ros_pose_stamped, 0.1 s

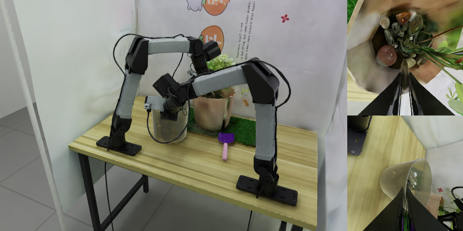R 105 136 154, 53 55 -65, 68 18 71, 7. L 332 19 182, 24 -29 -93, 76 -54 37, 16. Camera -784 -325 676, 80 38 -47, 43 -90 0
right_pose: {position: {x: 0.1055, y: 0.1358, z: 0.1539}, orientation: {x: 0.490, y: 0.764, z: 0.410, w: 0.082}}
right_gripper: {position: 0.0066}
left_pose: {position: {x: 0.3321, y: 0.0192, z: 0.1820}, orientation: {x: 0.876, y: 0.443, z: 0.043, w: 0.186}}
left_gripper: {position: 0.0165}

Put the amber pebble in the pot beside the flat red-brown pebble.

right_pose: {position: {x: 0.1055, y: 0.1347, z: 0.1520}, orientation: {x: 0.486, y: 0.771, z: 0.403, w: 0.087}}
right_gripper: {position: 0.0013}
left_pose: {position: {x: 0.3324, y: 0.0157, z: 0.1542}, orientation: {x: 0.882, y: 0.442, z: 0.035, w: 0.162}}
left_gripper: {position: 0.0111}
